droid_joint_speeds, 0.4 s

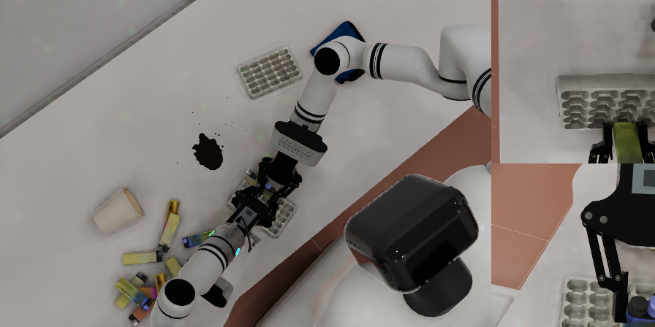R joints 39 106 -125 -47 95 64 -102, 262 -34 21, -16 63 -76, 97 25 0, 26. L joints -24 -97 149 75 -119 -22 -87, 259 -19 69, 14 -79 -60, 99 16 1, 22. Camera 117 178 1203, 18 -18 -97, -70 -71 0

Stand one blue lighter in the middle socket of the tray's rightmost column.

[0.00, 0.00, 0.00, 0.00, 0.00, 0.00, 0.00, 0.57, 0.01, -0.06, -0.03, -0.08, -0.01, -0.04, 0.07, 1.00]
